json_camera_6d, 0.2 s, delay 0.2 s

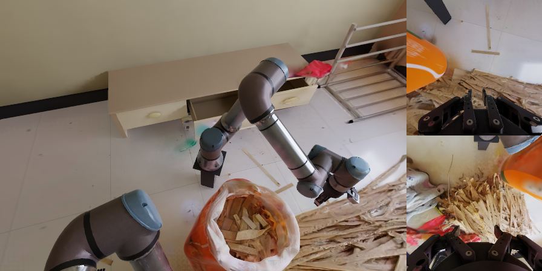R 151 626 307, 47 63 61, 27 -77 58, 88. L 552 314 959, -2 66 75, 86 -38 35, 29. Camera 1349, 0 -59 -81
{"right": {"position": [0.151, 0.626, 0.307], "rotation": [-0.838, 0.108, 0.535, 0.272, -0.768, 0.581], "gripper": 0.088}, "left": {"position": [0.552, 0.314, 0.959], "rotation": [-0.516, -0.647, 0.562, 0.857, -0.377, 0.352], "gripper": 0.029}}

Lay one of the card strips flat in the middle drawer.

{"right": {"position": [0.151, 0.626, 0.307], "rotation": [-0.838, 0.108, 0.535, 0.272, -0.768, 0.581], "gripper": 0.088}, "left": {"position": [0.579, 0.298, 1.150], "rotation": [-0.515, -0.656, 0.552, 0.857, -0.395, 0.330], "gripper": 0.029}}
